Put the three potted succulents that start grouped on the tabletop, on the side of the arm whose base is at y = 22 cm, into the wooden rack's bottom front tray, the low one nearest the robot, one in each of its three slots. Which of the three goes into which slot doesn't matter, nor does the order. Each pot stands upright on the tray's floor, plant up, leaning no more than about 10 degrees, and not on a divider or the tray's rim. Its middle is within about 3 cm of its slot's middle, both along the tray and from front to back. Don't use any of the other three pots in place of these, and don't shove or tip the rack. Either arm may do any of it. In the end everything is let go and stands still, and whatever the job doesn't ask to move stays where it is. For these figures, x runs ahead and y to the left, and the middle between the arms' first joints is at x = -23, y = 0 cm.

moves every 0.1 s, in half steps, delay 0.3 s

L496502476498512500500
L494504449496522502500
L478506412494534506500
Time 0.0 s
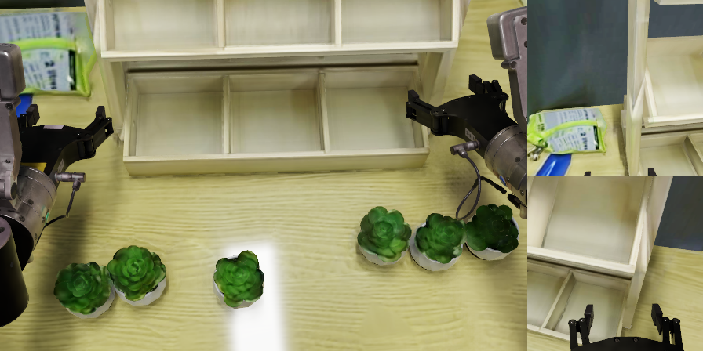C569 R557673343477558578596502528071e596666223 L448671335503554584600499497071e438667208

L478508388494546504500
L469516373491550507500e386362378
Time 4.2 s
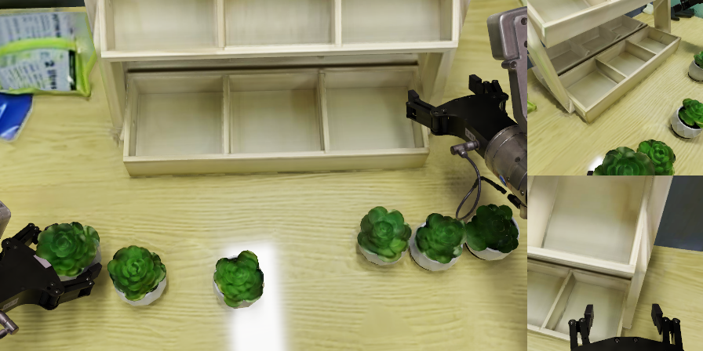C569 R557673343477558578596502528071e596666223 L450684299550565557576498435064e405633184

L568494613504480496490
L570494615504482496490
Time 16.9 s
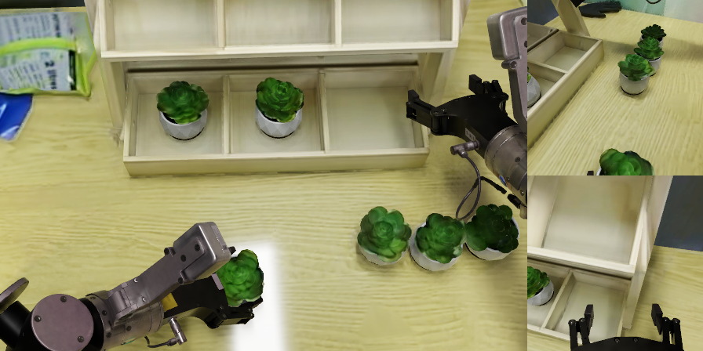C569 R557673343477558578596502528071e596666223 L497701293568564536548499412064e405644208

hold
hold
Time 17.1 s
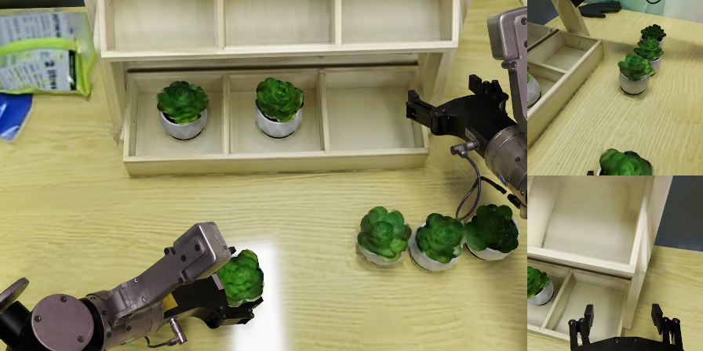C569 R557673343477558578596502528071e596666223 L497701293568564536548499412064e405644208

hold
R514498495500498498500 L507480511
R531496492500496496500 L517458521500496500490
R553496488 L539430549502490498490
R565494483 L553414566504486498490
R559496484 L566418583504480496490
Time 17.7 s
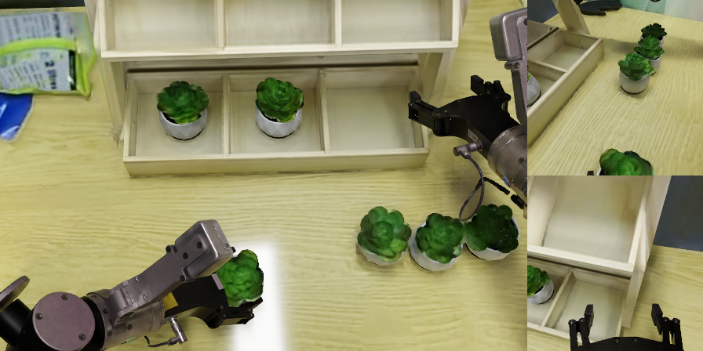C569 R558673343476558578596501529071e598665222 L498700294567565536549499413064e406645209

R547498487e548472475 L574432589504474496490
R525500492e539476487 L582454594504468496490
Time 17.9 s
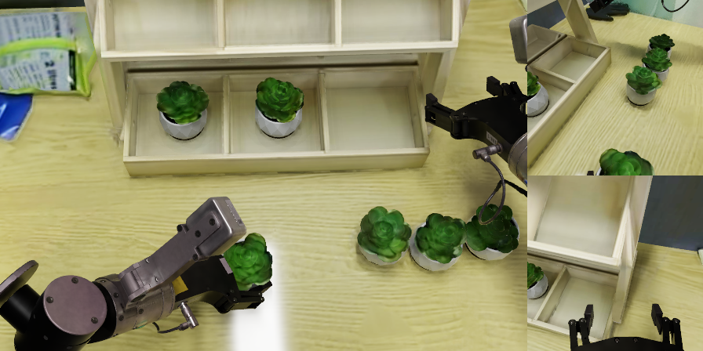C569 R564672341475558578596501530071e602663220 L501694299564566539553499415064e409649212

R514502497 L583472596502466496490
L588486592500468496490
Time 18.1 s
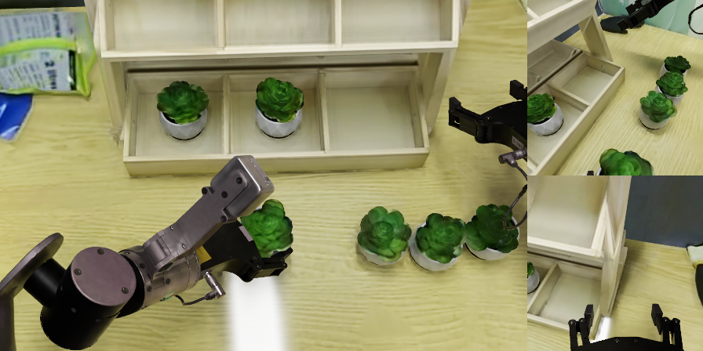C569 R569672340475558578596501529071e606661218 L507687307560566545560500420064e417656218

L586488594500470496490
L586494594500476496490
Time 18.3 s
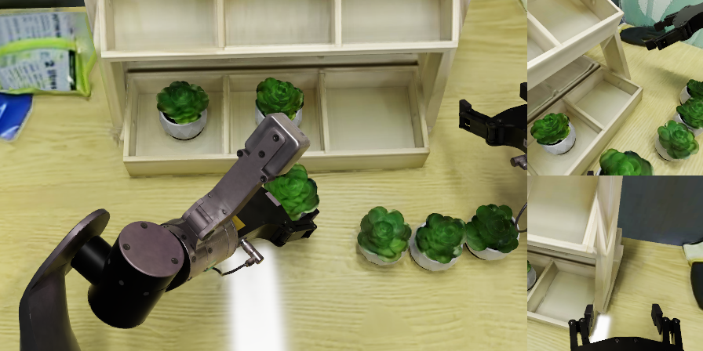C569 R571672339476558578596500529071e609659216 L514684317554565553570501428064e430663224

Re520486499 L584496594500482498490
Re524484500 L576502590500488498490e568474581
